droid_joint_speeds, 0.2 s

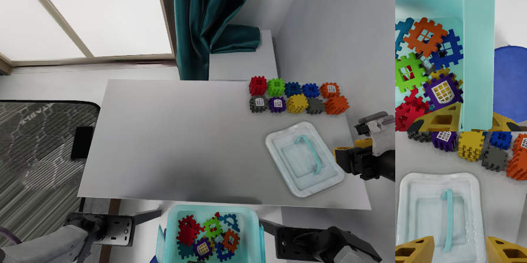R joints -23 54 44 -49 -19 -40, 241 -352 168, 59 11 -80, 35 -93 13, 44. L joints -108 96 57 -36 -8 -17, -78 -18 56, 6 -28 -96, -100 -2 -6, 3. Camera 95 5 613, 36 5 -93, 6 -100 -3

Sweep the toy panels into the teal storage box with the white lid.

[-0.02, 0.07, 0.24, -0.16, 0.00, -0.03, 0.52, 0.09, -0.23, 0.67, -0.90, 0.04, 0.08, 1.00]
